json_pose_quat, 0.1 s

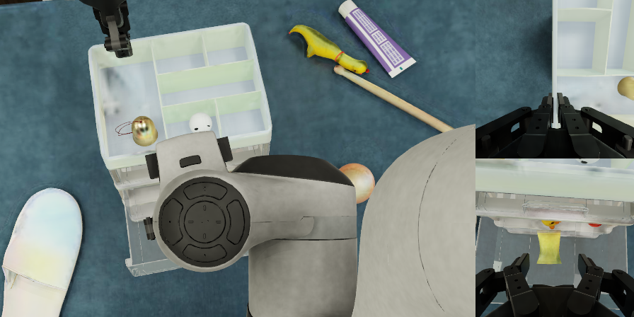R 337 53 127, 37 5 -93, 20 -98 3, 63. L 536 149 237, -1 0 -100, -99 -15 1, 5. Camera 61 18 858, 44 -2 -90, -4 -100 0
{"right": {"position": [0.337, 0.053, 0.127], "rotation": [0.006, -0.977, -0.101, -0.189], "gripper": 0.063}, "left": {"position": [0.536, 0.149, 0.237], "rotation": [0.003, 0.758, -0.652, -0.002], "gripper": 0.005}}

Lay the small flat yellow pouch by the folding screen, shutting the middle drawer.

{"right": {"position": [0.346, 0.063, 0.124], "rotation": [0.021, -0.976, -0.106, -0.190]}, "left": {"position": [0.536, 0.148, 0.237], "gripper": 0.000}}
